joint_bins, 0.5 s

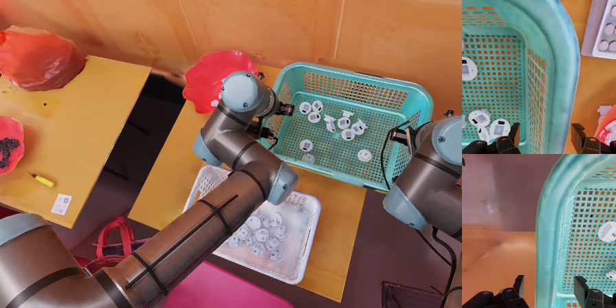R joints 68 -66 91 -139 -83 -15, 736 -333 81, 42 -2 -91, 8 100 1, 63. L joints 63 -60 83 -136 -81 -20, 766 28 79, 42 -3 -91, 8 100 1, 64. Camera 331 -132 865, 32 27 -91, 28 -94 -18

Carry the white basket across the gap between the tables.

129 113 115 157 128 129 185 128 114 115 155 128 128 182
